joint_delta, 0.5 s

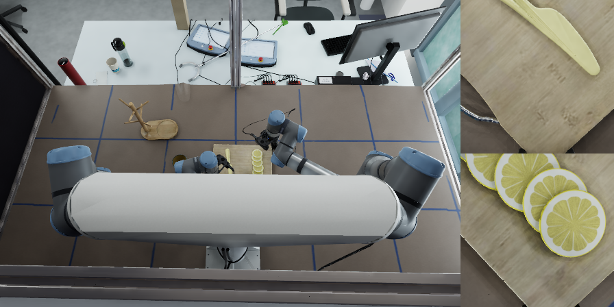R joints 41 -53 79 -80 117 -77, 546 -205 27, 0 -1 -100, 71 71 -1, 45. L joints -21 -123 -99 -92 -105 -31, 329 116 25, -1 2 -100, -70 -72 -1, 44. Camera -189 -13 1516, 42 2 -91, 1 -100 -2

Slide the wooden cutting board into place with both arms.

R492498510501498513475 L503512487489504501477
